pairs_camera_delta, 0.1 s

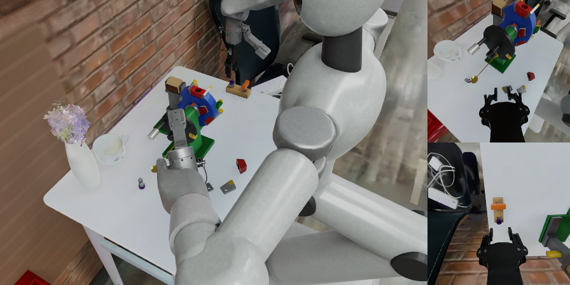R 70 -279 1456, 0 67 74, -46 66 -60, 44. L -75 64 1075, -4 3 100, 97 -22 5, 27. Camera 983, 0 -68 -73

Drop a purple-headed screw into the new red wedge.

R: position x=+2 y=-1 z=+6 rotation rx=+0.0 ry=+0.3 rz=-0.2 grip=+1 | L: position x=+0 y=+0 z=+0 grip=-1
